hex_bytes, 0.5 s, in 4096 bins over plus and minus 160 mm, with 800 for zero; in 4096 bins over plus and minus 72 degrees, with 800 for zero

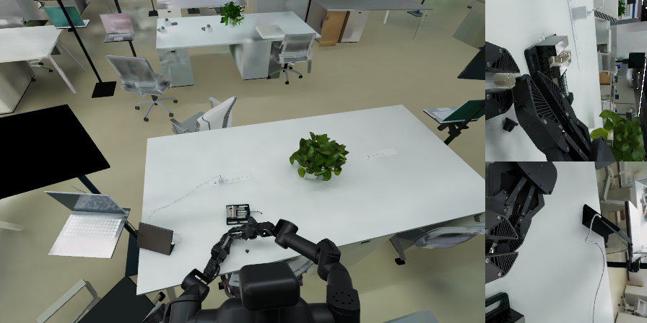R -46 1249 523, -89 45 6, 7 0 100, 17. L -52 1286 521, 40 21 89, 91 0 -41, 21. Camera 1301, 1 76 65, 100 -2 0

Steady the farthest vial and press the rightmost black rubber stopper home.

7F87E9820800800800FFF800800800800800800FFF
